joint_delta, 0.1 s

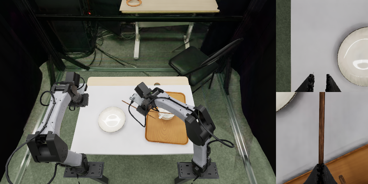R joints 42 110 88 -50 -5 -16, 314 -9 110, 17 26 -95, 84 -54 1, 4. L joints 1 85 81 -71 0 0, 309 319 200, 26 1 -97, 2 -100 -1, 17. Camera -142 -13 979, 56 3 -83, 1 -100 -3

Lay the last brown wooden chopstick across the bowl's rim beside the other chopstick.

R438428460471458390496 L500500500500500500499
